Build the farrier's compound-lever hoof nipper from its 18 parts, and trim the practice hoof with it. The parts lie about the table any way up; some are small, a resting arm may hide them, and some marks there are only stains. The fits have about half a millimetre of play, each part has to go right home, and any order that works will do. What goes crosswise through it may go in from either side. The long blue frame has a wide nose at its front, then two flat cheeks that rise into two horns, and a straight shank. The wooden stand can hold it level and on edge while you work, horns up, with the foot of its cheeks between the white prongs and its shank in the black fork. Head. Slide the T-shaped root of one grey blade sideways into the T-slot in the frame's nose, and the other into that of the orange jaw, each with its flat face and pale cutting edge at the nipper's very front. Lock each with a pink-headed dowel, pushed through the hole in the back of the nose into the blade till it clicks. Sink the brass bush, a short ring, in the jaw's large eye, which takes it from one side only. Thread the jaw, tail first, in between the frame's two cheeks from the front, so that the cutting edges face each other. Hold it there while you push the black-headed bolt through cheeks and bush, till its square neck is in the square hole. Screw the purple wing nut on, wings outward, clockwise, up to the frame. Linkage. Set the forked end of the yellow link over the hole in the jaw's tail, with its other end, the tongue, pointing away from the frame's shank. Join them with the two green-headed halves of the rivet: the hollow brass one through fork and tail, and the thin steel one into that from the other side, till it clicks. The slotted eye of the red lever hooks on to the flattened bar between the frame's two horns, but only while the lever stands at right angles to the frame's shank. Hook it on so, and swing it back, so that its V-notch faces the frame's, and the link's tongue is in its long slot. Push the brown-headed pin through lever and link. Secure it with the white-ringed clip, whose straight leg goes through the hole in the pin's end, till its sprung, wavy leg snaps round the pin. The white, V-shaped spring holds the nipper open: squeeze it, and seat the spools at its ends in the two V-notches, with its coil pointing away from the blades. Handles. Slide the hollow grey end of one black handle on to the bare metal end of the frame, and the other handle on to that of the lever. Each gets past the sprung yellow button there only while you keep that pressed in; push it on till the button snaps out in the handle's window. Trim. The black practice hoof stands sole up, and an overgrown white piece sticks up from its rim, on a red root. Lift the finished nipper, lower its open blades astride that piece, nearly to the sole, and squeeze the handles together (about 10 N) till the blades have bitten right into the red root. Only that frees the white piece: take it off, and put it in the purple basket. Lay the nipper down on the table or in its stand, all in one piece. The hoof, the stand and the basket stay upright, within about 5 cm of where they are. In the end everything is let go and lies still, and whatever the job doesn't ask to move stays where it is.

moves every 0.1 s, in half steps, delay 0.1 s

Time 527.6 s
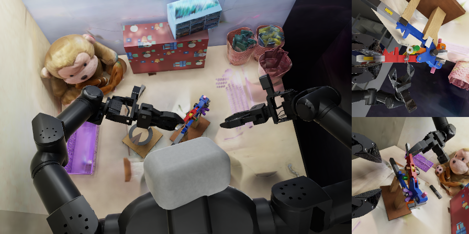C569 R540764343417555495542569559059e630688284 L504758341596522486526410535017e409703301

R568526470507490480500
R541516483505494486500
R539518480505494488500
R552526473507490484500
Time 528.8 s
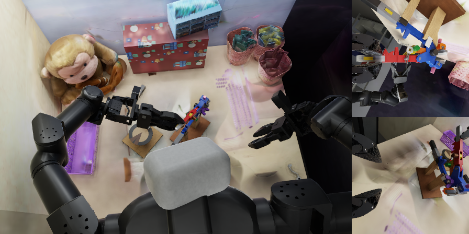C569 R569777329439579490547546575059e635678272 L504758341596522486526410535017e409703301

R564532464507492482500
R542520475503494490500
R540522475503494488500
R552528471507492484500
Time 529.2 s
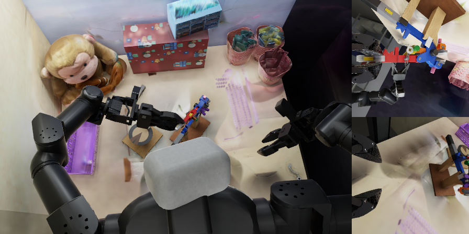C569 R578781324447584490547539579059e636675268 L504758341596522486526410535017e409703301

R565534462505490482500
R542522475503494488500
R540520477503494488500e500478494
R552526471507492484500
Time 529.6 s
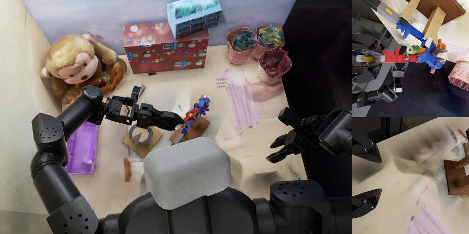C569 R588786319456589491546531583059e636672265 L504758341596522486526410535017e409703301

R567532462505490480500
R542520473503494488500
R540520475503494488500
R554526471507490484500
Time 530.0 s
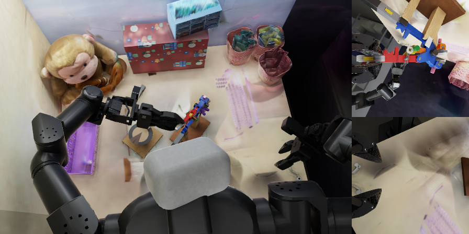C569 R597791314465594493543523587059e636668263 L504758341596522486526410535017e409703301

R563532462507490480500
R540520473503494488500
R536518474503494488500
R546520477507492484500
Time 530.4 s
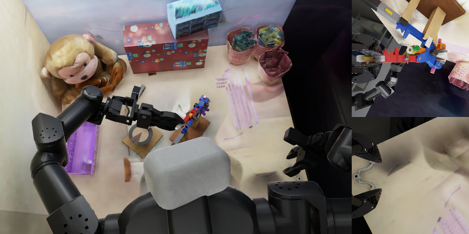C569 R606796309476597495540515591059e636665261 L504758341596522486526410535017e409703301

R546522471505492484500
R536518476503492488500
R521510485503496492500
R519508487503496490500
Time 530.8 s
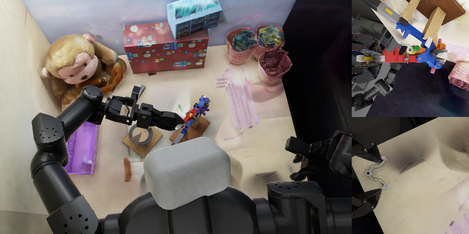C569 R614800305485599498536508593059e636664261 L504758341596522486526410535017e409703301

R521508487503494490500
R519508487503494490500
R517506489503496492500
R513506491502496494500
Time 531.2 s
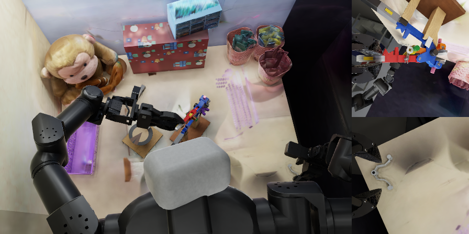C569 R617801303491600499533503594059e636663260 L504758341596522486526410535017e409703301

R514504493502496494500
R512504493502498494500
R512504493502498494500
R512504493502496494500
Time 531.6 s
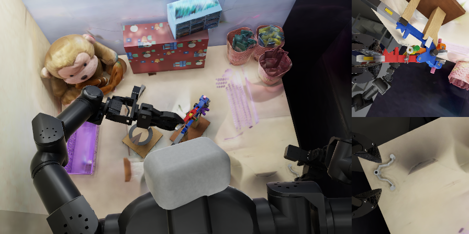C569 R619802303494600501531501595059e636663260 L504758341596522486526410535017e409703301

R510502495
R506500496
R504500498
R504500498
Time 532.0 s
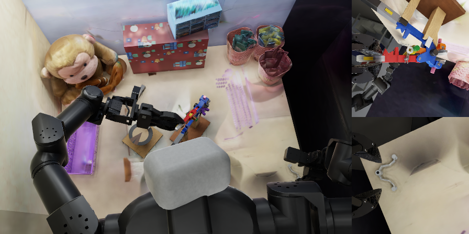C569 R620803302496600502529499596059e636663260 L504758341596522486526410535017e409703301

R504500498
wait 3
R494518494496502494500
R491532489495502490500
R474534494496500496500
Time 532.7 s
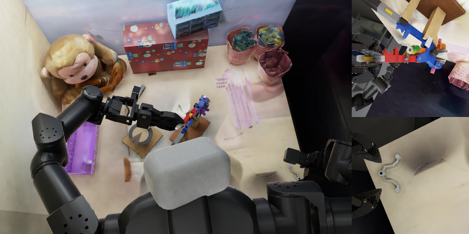C569 R621805300501600500531500595059e636665261 L504758341596522486526410535017e409703301

R486528499
R494524502
R500520502
R500518500
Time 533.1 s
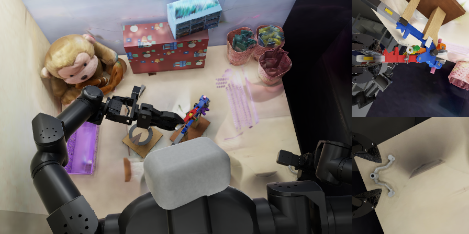C569 R619810300502600499530500595059e637671263 L504758341596522486526410535017e409703301

R500514502
R500512500
R498512502
R500512500
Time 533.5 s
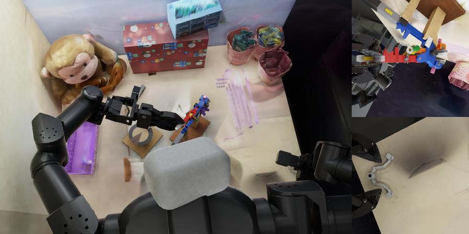C569 R619812300502600499530500595059e637673264 L504758341596522486526410535017e409703301

R500512500
R500508500
R498504502500500500462
R500502502500500500462
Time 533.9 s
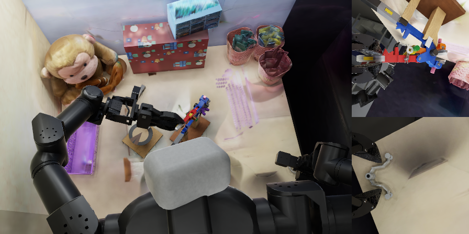C569 R619814300502600499531500595056e636674265 L504758341596522486526410535017e409703301

R500502502500500500470
R498502502500502500487
R498502500500502500492
R498502500500500500492
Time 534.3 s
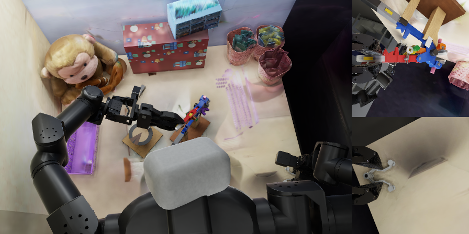C569 R619814300502600499531500595030e636674265 L504758341596522486526410535017e409702301

R498502500500500500493
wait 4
R498502500500500500488 L500498500496500502490
L502494502494500504490
hold
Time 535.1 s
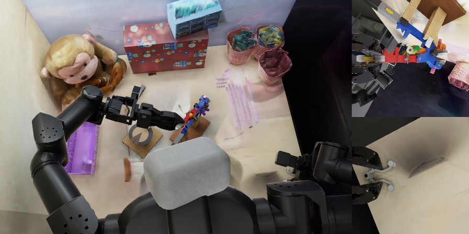C569 R619814300502600499531500595027e636674265 L504758341596523486527411536017e409702302

R498502500500500500491
R498502500500500500492
R498502500500500502493
R498502500500500502493
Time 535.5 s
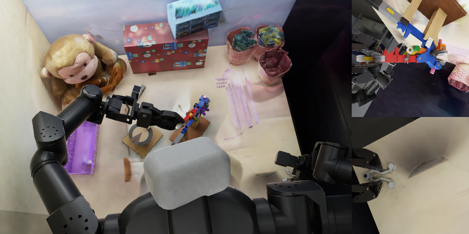C569 R619814300503600499531500595024e636674265 L504757341596524486527411537017e409702302

R498502500500500500504
hold
hold
hold
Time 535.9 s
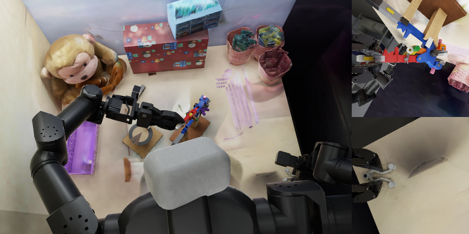C569 R619814300502600500531500595024e636674265 L504757341596524486527411537017e409702302

hold
R498478500
R498452500
R482446507497504514500
R463454516492508528500
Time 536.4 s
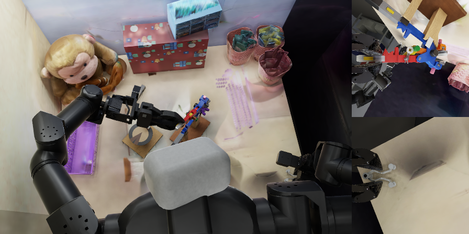C569 R617809299500600498531502595024e637670263 L504757341596524486527411537017e409702302

R454468523490512531500
R450476529492514532500
R438480528492514534500
R434482526490514533500
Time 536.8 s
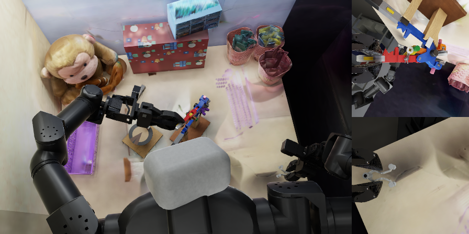C569 R607803301477597491537517591024e637668262 L504757341596524486527411537017e409702302

R461488521495508518500
R461488521495508518500
R440482522490514525500
R455488521495510520500
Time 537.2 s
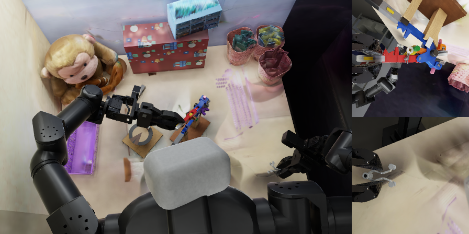C569 R596800304460591487540530587023e637671264 L504757341596524486527411537017e409702302

R457486521495510520500
R443482520490514525500
R453486519493510520500
R453486521495512518500
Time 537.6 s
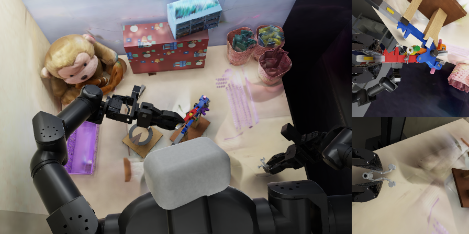C569 R586797307445582486542541581023e636675266 L504757341596524486527411537017e409702302

R440480524490516523500
R451484519493510520500
R453484521495512518500
R440480522490518523500
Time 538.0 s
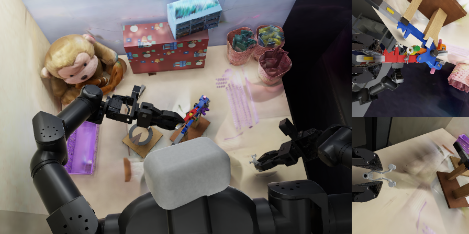C569 R575794310433573487542552574023e636679268 L504757341596524486527411537017e409702302

R451484517493512520500
R453484517493512518500
R441480520488518523500
R453486515493512518500
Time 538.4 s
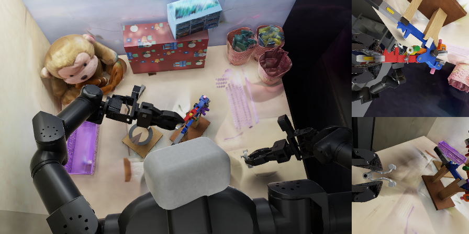C569 R564790314422562491542562566023e635683270 L504757341596524486527411537017e409702302

R455486513491514517500
R441478518489520521500
R453486511493514516500
R455486511491514517500
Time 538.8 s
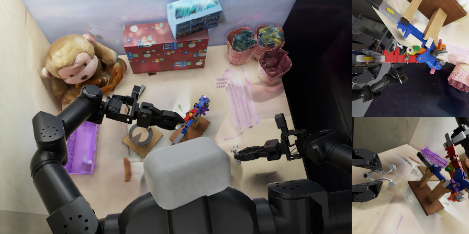C569 R554787317414550497540572557023e634687272 L504757341596524486527411537017e409702302

R441480518488520523500
R455486511491514515500
R457486509491514515500
R443478518489520521500
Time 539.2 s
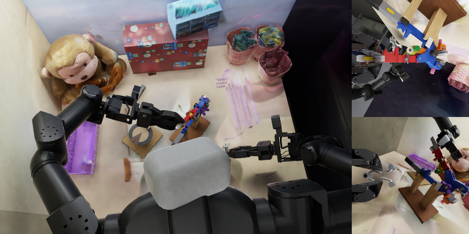C569 R545784320408539504536580547023e633691273 L504757341596524486527411537017e409702302

R455486507491514515500
R457484507489514515500e495524492
R445478518487522521500e493532490
R433472518486526525500
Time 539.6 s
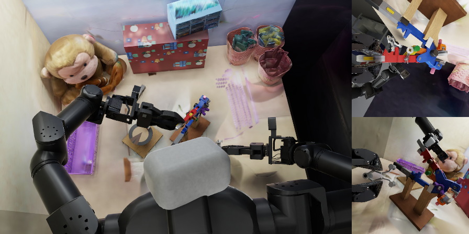C569 R535780323405528513531588536023e632695272 L504757341596524486527411537017e409702302

R437476514484526523500
R439476516484526523500
R439476514484528523500
R443478510482528523500
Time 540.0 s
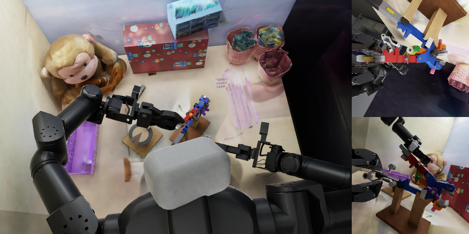C569 R523775327406515530522595522023e630702271 L504757341596524486527411537017e409702302

R445480508482526523500
R449482511483526521500
R457486509485524517500
R470490502489518511500
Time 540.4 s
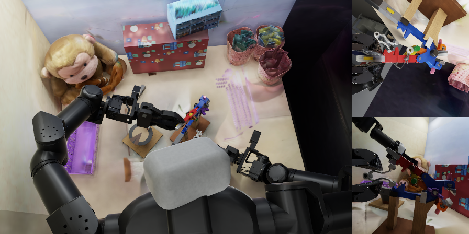C569 R513771330412506547510599507023e626710268 L504757341596524486527411537017e409702302

R478500503491516511500e483534477
R480504507491514511500
R485508509491514509500
R489506511496512506500
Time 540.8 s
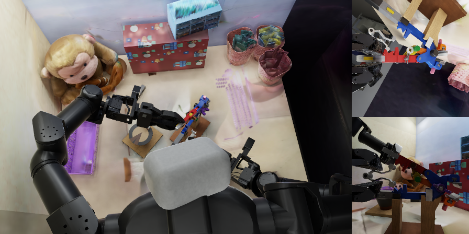C569 R507771331417503556503600499023e623717265 L504757341596524486527411537017e409702302

R494504506496508504500
R494502506
R493500508
R491498511
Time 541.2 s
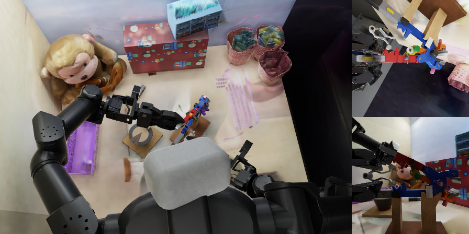C569 R506772331419503559501600496023e621720264 L504757341596524486527411537017e409702302

R493498512
R495498512
R497498508
R500498506
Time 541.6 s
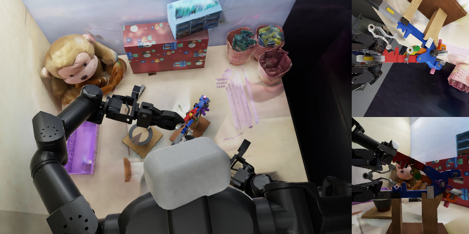C569 R504772332420503559500600496023e620721264 L504757341596524486527411537017e409702302

R502500506
R502500506
R500498506
R500498504
hold
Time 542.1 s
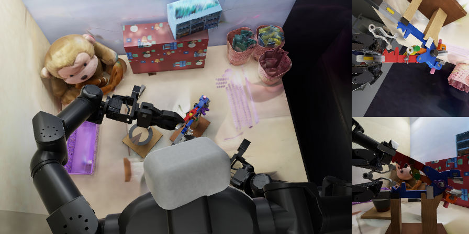C569 R504772333420502559501600497023e620721264 L504757341596524486527411537017e409702302

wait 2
R498500504500498500500
R495500508500496502500
R493500510500494502500
R493500510
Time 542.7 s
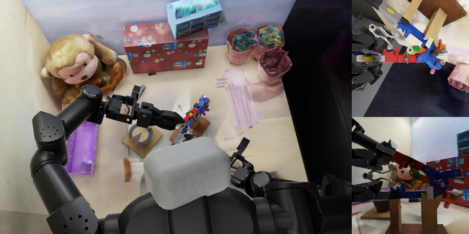C569 R503772334418502558500600496023e619721265 L504757341596524486527411537017e409702302

R493498510500496502500
R494500506498494502500
R495500508
R493500510
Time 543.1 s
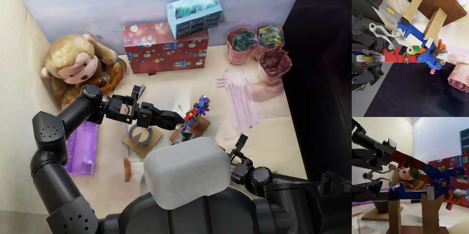C569 R502772335416502555499600496023e619721267 L504757341596524486527411537017e409702302

R490500505
R490500505
R494500506
R494500506
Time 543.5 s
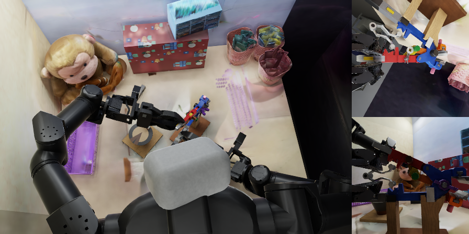C569 R500772337416501555499600496023e618722268 L504757341596524486527411537017e409702302

R492500505
R492500505
R496500504
hold
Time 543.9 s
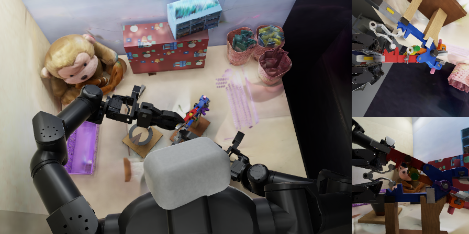C569 R499772338416501555499600496023e617723268 L504757341596524486527411537017e409702302

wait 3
R498502500
R496502500
R496502498500500500509
hold
hold
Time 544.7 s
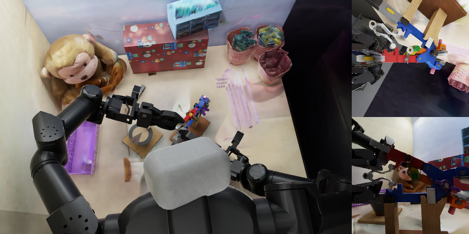C569 R498772338416501555499600496024e617724268 L504757341596524486527411537017e409702302

hold
hold
hold
R500500500500500500514
hold
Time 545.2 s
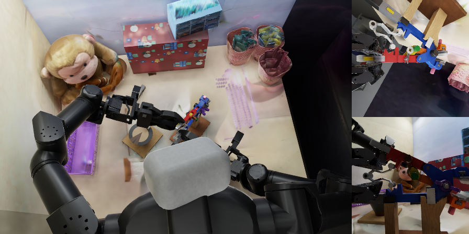C569 R498772338416501555499600496026e616724268 L504757341596524486527411537017e409702302

R500500500500500500496
R500500498500500500490
R500502500500500500491
R500500500500500500493
